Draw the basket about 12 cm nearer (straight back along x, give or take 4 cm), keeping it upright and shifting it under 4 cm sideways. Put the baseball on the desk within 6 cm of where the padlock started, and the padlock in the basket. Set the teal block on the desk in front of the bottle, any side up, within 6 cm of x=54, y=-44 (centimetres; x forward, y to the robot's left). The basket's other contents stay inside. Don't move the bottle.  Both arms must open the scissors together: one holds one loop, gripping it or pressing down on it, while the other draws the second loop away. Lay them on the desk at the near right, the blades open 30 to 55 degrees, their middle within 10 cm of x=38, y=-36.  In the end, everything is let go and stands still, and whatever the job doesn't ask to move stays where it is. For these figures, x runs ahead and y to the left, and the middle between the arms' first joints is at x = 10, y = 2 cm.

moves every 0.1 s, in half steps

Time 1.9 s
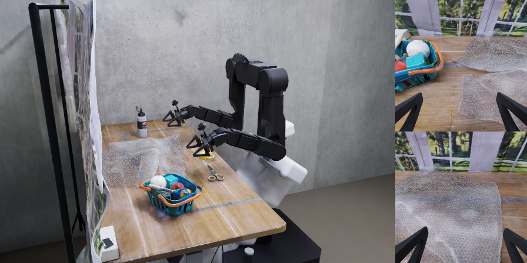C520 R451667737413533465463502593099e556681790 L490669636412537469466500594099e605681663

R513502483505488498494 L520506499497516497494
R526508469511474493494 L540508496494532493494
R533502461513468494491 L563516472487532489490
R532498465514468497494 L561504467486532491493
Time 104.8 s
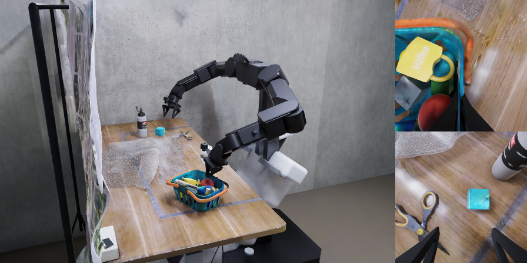C520 R450679803470583452415499553068e523600856 L511685602461588525571511570005e594602588

L510502502
L506502500
hold
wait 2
L502500501500500500516
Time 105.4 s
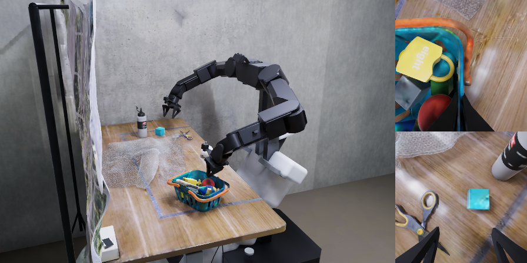C520 R450679803470583452415499553068e523600856 L512685603461589526571511570006e594602588

L501500498500500500515
L500500500500500500512
L491492497
L491490497
L492492497
L500478494
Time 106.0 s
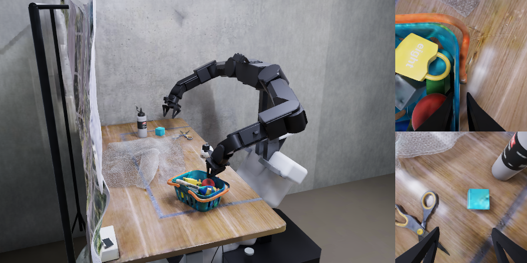C520 R450679803470583452415499553068e523600856 L514686603463589526571509569018e595602588

L509462488
L519442483501500503510
L522432480499500502510
L518428481499500504525
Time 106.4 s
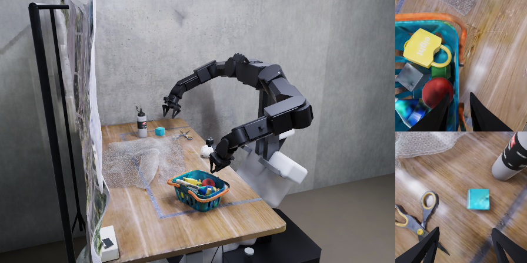C520 R450679803470583452415499553068e523600856 L518677599464590526571509570031e601596588

L516430485500500504521
L513444488501500503523
L510452489499500504513
L501472496500500504507
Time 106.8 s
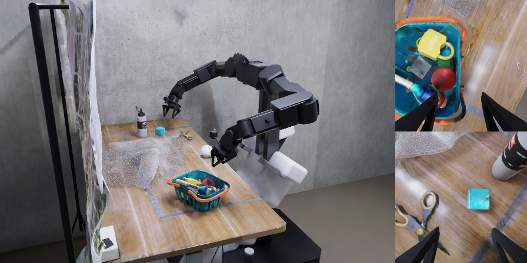C520 R450679803470583452415499553068e523600856 L522667596463589525571510570058e606592589

L497484501
L494494504
L494494504
L494494504
L494494504
L494494504
L495494502
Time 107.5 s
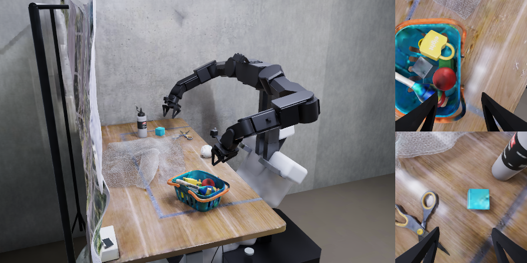C520 R450679803470583452415499553068e523600856 L522666596462589526571510570058e607591589

L497496503
hold
hold
hold
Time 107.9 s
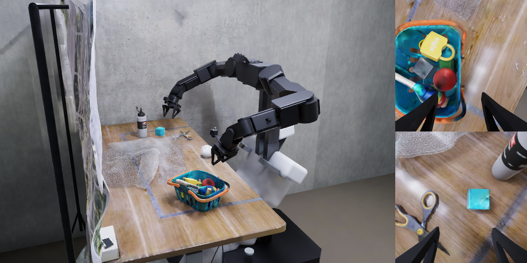C520 R450679803470583452415499553068e523600856 L522666597462589526571510570058e607591589

hold
hold
hold
hold
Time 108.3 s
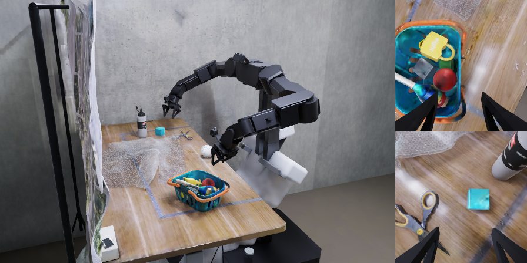C520 R450679803470583452415499553068e523600856 L522666597462589526571510570058e607591589

hold
hold
hold
hold
